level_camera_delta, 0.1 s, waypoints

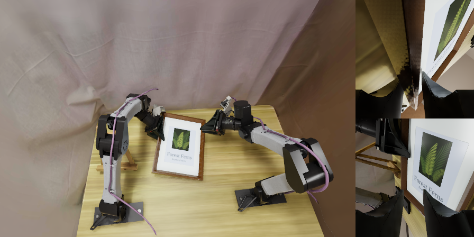R 103 788 410, -84 43 33, 46 89 2, 27. L -104 873 403, 61 75 -27, 75 -65 -9, 23. Camera 917, -2 86 51, 100 3 0

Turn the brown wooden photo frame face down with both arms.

R506528492495502492473 L512486504499497489477
